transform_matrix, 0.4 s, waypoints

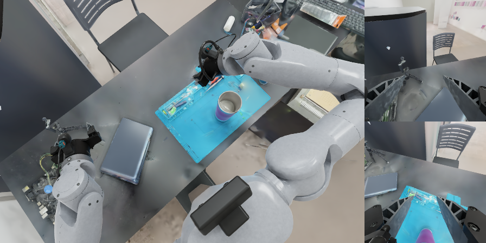R 400 -238 252, 52 25 -82, 38 -92 -4, 49. L 462 206 271, 81 -10 -58, -13 -99 -2, 83. Camera 138 30 953, 21 -16 -97, -61 -79 0
right matrix: 0.766 0.379 0.520 0.400 0.286 -0.924 0.252 -0.238 0.576 -0.044 -0.816 0.252; gripper: 0.049
left matrix: 0.570 -0.132 0.811 0.462 -0.091 -0.991 -0.097 0.206 0.816 -0.019 -0.577 0.271; gripper: 0.083

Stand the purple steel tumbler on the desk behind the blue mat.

right matrix: 0.583 0.735 0.346 0.276 0.579 -0.675 0.459 -0.340 0.571 -0.067 -0.818 0.197; gripper: 0.048
